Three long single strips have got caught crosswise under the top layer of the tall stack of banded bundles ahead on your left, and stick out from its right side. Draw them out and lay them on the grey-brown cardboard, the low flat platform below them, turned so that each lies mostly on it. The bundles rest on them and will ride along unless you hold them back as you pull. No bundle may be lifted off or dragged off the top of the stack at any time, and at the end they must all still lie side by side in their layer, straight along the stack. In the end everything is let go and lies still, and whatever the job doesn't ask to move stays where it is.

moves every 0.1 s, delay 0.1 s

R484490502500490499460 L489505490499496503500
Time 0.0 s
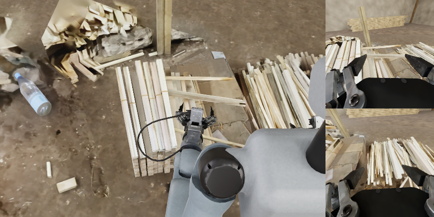C557 R641820444491556582599497512102e676765298 L533786444515528595599501484102e507759281

R469480505499481497460 L478511480497492505500
R456478512500477496470 L474514474496491506500
R446484517501477497489e531500549 L474512474496491507500e492478481
R443490519500477497500e526502558 L474513475496491506500e488478484
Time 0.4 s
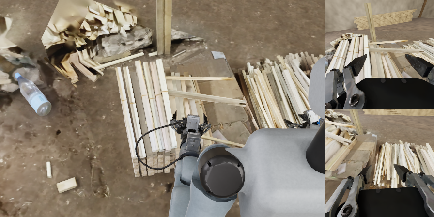C557 R624814448470558576591494541062e685765309 L522790435500532595599510497102e508754275

R444493520500476496500 L478514475496492506500
R446491521500476496500 L476516475496492506500
R448492521500477496500 L476516476496492506500
R449490521500478496500 L473520479496491506500e494489494
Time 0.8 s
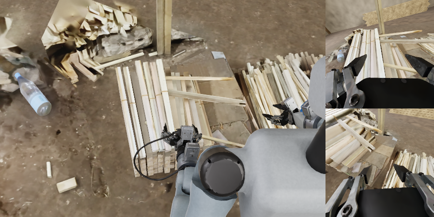C557 R601811455448561560571491570062e691765334 L512796426486536592598519508102e507747270

R449490520500478496500e498492572 L473524482496491506500e490493498
R445490520500477497500e492489574 L482526490496494505500
R445492519500477496500 L488525496497495504500
R445496518500477496500 L491519500499497502500
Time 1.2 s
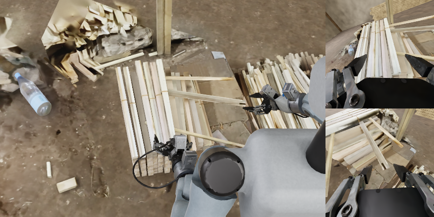C557 R575807461433565536539489592062e685762365 L502805421473539588595527518102e505747270

R445498517500477496500 L494515500e487502507
R457504515500482496500 L496508500e483498506
R466506513500486497500 L500503501
R484507508500493498500
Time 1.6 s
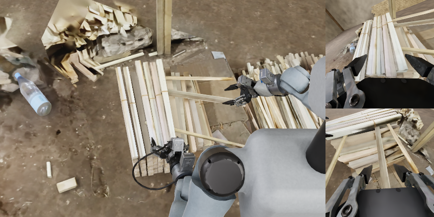C557 R559808465428567519515488598062e677758383 L501808421472539588595527518102e504748272

R497503505
R502502501
hold
hold
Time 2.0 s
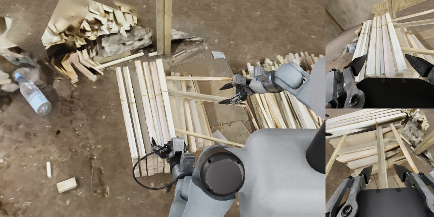C557 R558808466429568519514488598062e673757387 L501808421472539588595527518102e503748272

R495506502500500500489 L495501500500500499500
R490512503500500500489 L491502501500500498500
R486514502500499500492 L491504503502500492500
R486514502 L494506504503500486500
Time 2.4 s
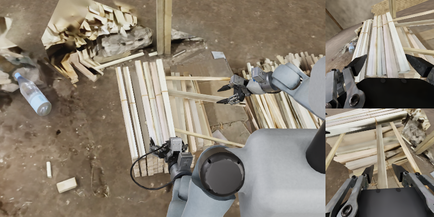C557 R554812467428567518513487598052e671758387 L500809422475539588596520518102e502747272

R490511503500500500489 L495506504502500487500
R492507503500500500489 L496505504502500490500
R496503502500500500460 L497502503501500495460
R498500501500500500460 L497500501500500499460
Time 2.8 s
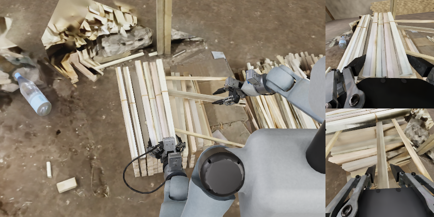C557 R551815468429568518513488598031e667759388 L499811424481541589598504518093e502747272

R499499501500500500469 L499499500500500500463
R499499500500500500475 L499499500500500500463
R499500500500500500475 L499499500500500500463
R499500500500500500475
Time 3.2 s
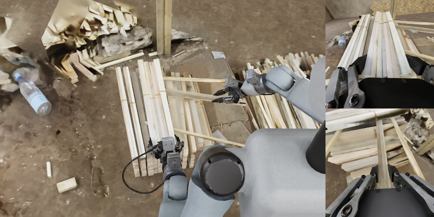C557 R552815468429568518513488598026e668759389 L499811424482541589598504518092e502747273

R508497499500500498490 L499497500
R517494498499500496490 L499495500
R529496497 L499495500
R534499497 L499496501
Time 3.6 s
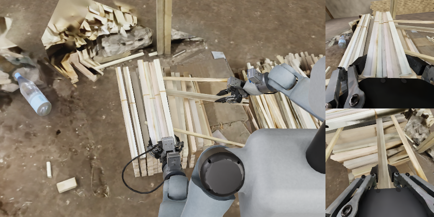C557 R557814467431570518513488598026e671757388 L499811423482542589598504518092e501747272

R525501497 L499497501
R524501497 L500497501e495499501
R529500495 L500497501e495499502
R526501498 L500497501
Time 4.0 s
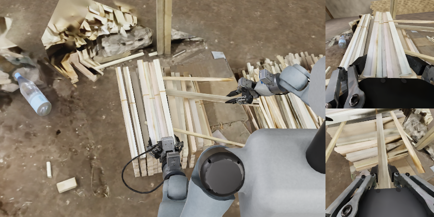C557 R569815466431570518513488598026e679756384 L499811423482542589598504518092e501747272

R524500497 L500497501
R528500494 L500498501
R526502498
R523503494499508500490e520497481
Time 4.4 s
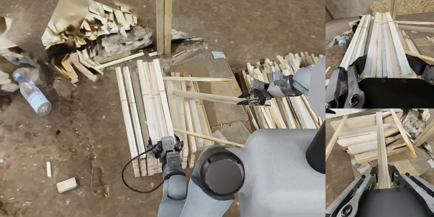C557 R581816465432570519515488598026e688754377 L499810424482541589598504518092e500747273

R526503488499514501490e525501468
R526506486499511500490
R520507483498512501490
R522508481498516502490
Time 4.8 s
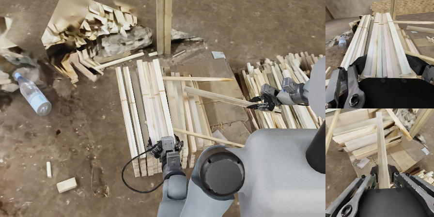C557 R589818461436570530532489594026e694755368 L499810424482541589598504518092e500746273

R519510481498511501490
R514512485498512501490
R514514489499518501490
R509521491498519501490
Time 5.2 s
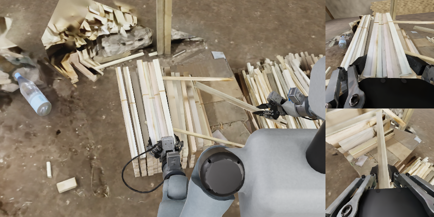C557 R598823456443571542553491585026e695759356 L499810424482541589598504518092e500746273

R501522496497519502490e488516481
R491521507497520502490e477521491
R488524513497519501490
R482524517497518502490
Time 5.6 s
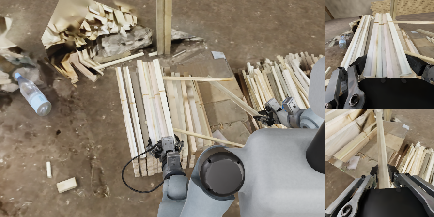C557 R596832459456571554575495567026e687766349 L499810424482541589598504518092e500746273

R486525520498518501490
R490517514498512501490e474512506
R490518512497512501490e476509509
R492518518499514499490
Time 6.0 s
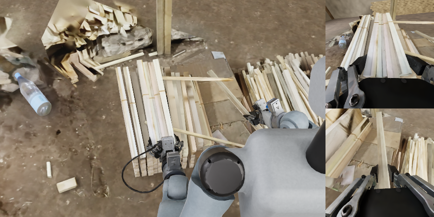C557 R592840467469573561587497549026e672775350 L499810424482541589598504518092e500746273

R486516512499511501490
R492515510498511501490
R498516509498512500490e483503510
R495513506498510501490e490500513
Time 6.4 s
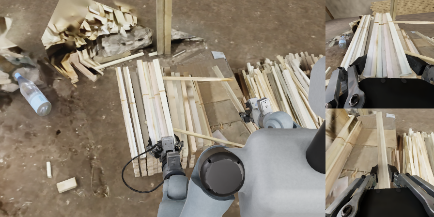C557 R587846471478574564595500533026e661779352 L499810424482541589598504518092e500746273

R497510506499507500490
R496506504500505500490
R498506502500503500490e502497511
R501507502500503500490e508494514
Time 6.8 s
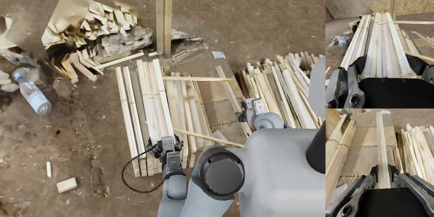C557 R585849472483574565597501525026e657779356 L499810424482541589598504518092e500746273

R502508503
R500508501500502500490
R499507501499503500490
R499504500e503496509
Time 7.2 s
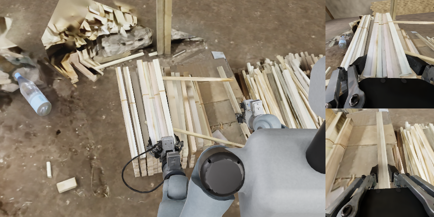C557 R585852473486575565598500522026e658777359 L499810424482541589598504518092e500746273

Re507496509
R503499502
R501500501
hold
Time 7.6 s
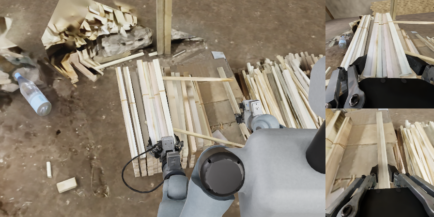C557 R586853473486574565598499521026e659777361 L499810424482541589598504518092e500746273

hold
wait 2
R500500500500500500516
R501500500500500500516
R501500500500500500513
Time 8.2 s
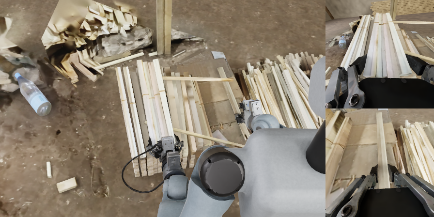C557 R586853473486575565598500521036e659777361 L499810424482541589598504518092e500746273

hold
hold
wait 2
R496486490501496500500
R492472479501492500500
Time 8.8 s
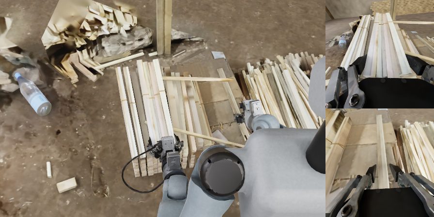C557 R586851472485574565597499523040e662776360 L499810424482541589598504518092e500746273

R484466469502485500500
R477465464503480500500e543482505
R476462460504478500507e546476512
R475456460504477500507
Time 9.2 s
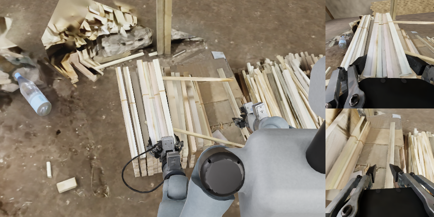C557 R577835456467572561586497550043e677770360 L499810424482541589598504518092e500746273

R474452458503477500505
R476451460504477500500
R477454461504477500500e531466524
R478458462504477500500e527463530
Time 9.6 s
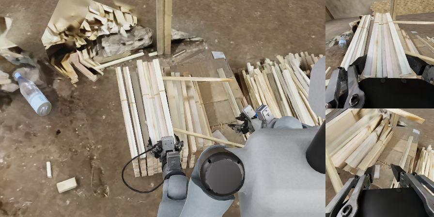C557 R568818439448570549565495575046e689759366 L499810424482541589598504518092e500746273

R478466464505477500500
R478475465504478500500
R478489468503478499500e506473529
R478498473504478499500e500473533
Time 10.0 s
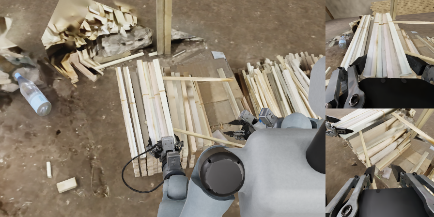C557 R559809426436568535541492591046e694750375 L499810424482541589598504518092e500746273

R482508483504481499500
R485514489502486499500
R492510497501493499500
R498504500e497495508
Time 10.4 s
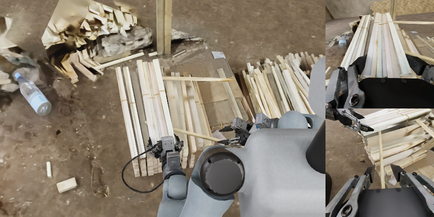C557 R553812421430567524521488597046e693744384 L499810424482541589598504518092e500746273

Re499496505
hold
hold
hold
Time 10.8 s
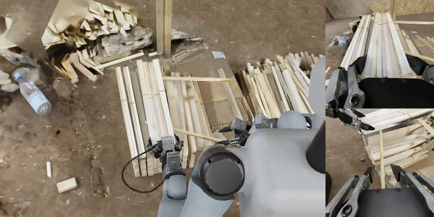C557 R553812421430567524521488597046e692744385 L499810424482541589598504518092e500746273

R490510504501502501491
R481521507501503502491
R483521503499502501483
R490516503499501500488
R496507503500500500465e494498508
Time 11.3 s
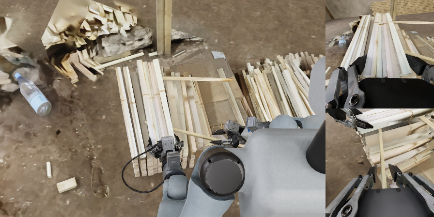C557 R546819423429566526524488596023e687747386 L499810424482541589598504518092e500746273

R499503501500500500470e498495507
R501501501500500499483
R500501500500500500489
R500500500500500500489
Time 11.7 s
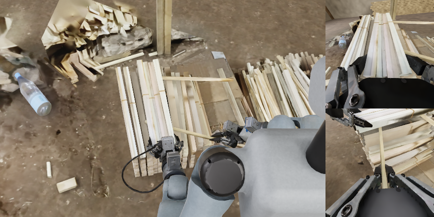C557 R546819423429566526524488596012e686747387 L499810424482541589598504518092e500746273

R501501500500500500489
R513501498500500499490
R526501495500500498490
R534502493
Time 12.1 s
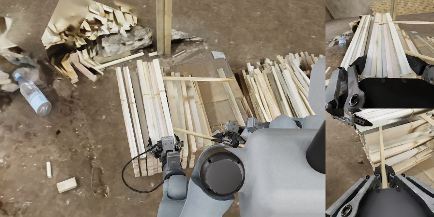C557 R551820422430567526524488596012e690745386 L499810424482541589598504518092e500746273

R535502491
R535503490
R522502493
R522502492
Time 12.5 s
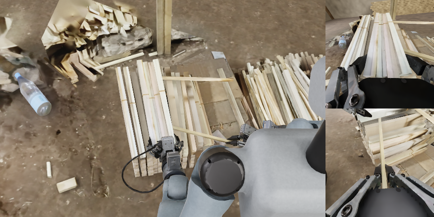C557 R564821420431567526524487596012e700739379 L499810424482541589598504518092e500746273

R528502490
R537505490
R522503493
R522502493
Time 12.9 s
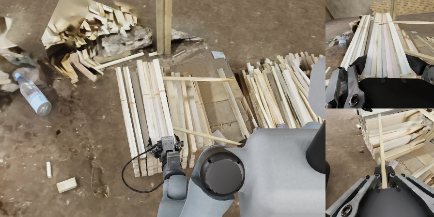C557 R575822417431567526524487596012e708733373 L499810424482541589598504518092e500747273

R529502491
R538505490
R522503492
R517501501498508500490
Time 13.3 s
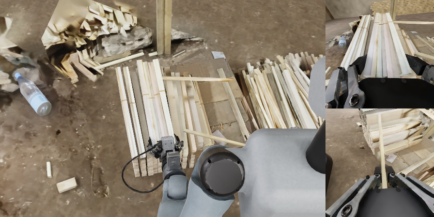C557 R587823414431567526524487596012e713729367 L499810424482541589598504518092e500747273

R518499509497515501490
R516500520497518500490
R507499529497517500490
R498499534498516501490
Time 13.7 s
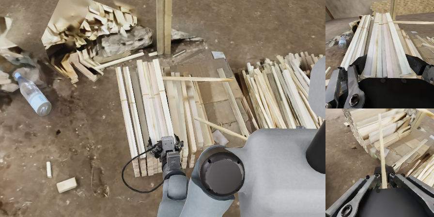C557 R593823422439569539547492588012e714730364 L499810424482541589598504518092e500747273

R496502536498517501490e487524504
R497503522499511501490e491518500
R495506522499511501490
R494512528498515500490
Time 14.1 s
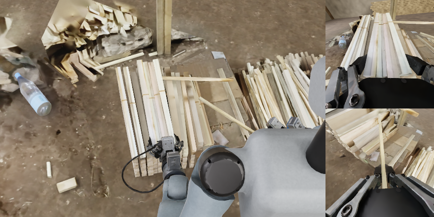C557 R592825434447569549564494577012e709737366 L499810424482541589598504518092e500747273

R492507521499510501490
R493511519498510501490
R494518526498514500490
R491513520499511500490
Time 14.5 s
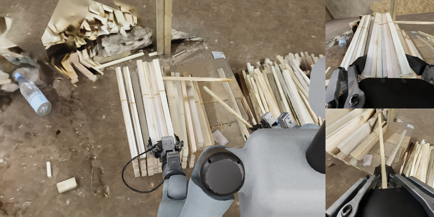C557 R589830444456570556576496564012e702745369 L499810424482541589598504518092e500747273

R493516519498511500490
R491520524498513500490
R490519522498511501490
R491519522498511501490
